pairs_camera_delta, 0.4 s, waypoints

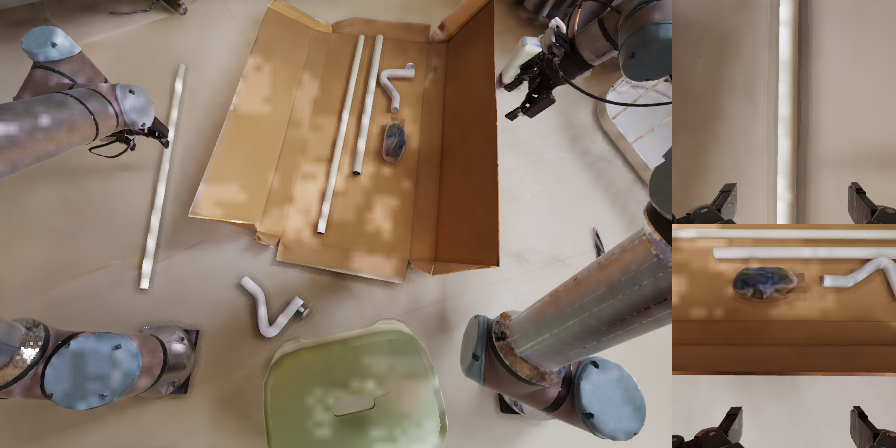R 432 -303 739, -39 26 88, 17 -92 35, 86. L -515 -216 816, 2 35 94, -100 6 0, 88. Camera 756, -2 -35 -94

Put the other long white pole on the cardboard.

R: position x=+0 y=+0 z=+0 grip=+1 | L: position x=+3 y=+21 z=+57 grip=+1
